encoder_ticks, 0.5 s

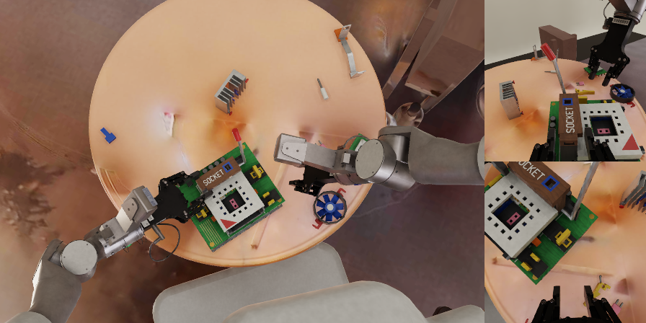R joints 55 51 -116 -92 56 12 -3, 327 -150 95, 26 43 -87, 86 -52 0, 31. L joints -23 34 76 -56 -36 -37 -30, 355 40 131, 27 -92 -27, -96 -28 -1, 38. Camera 113 32 1304, 22 -7 -97, -30 -95 0
2679,2628,729,998,2682,2183,2012,31,1785,2430,2908,1410,1637,1628,1703,38

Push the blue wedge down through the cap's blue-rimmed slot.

2679,2628,729,998,2682,2183,2012,31,1805,2522,2894,1294,1606,1717,1767,37
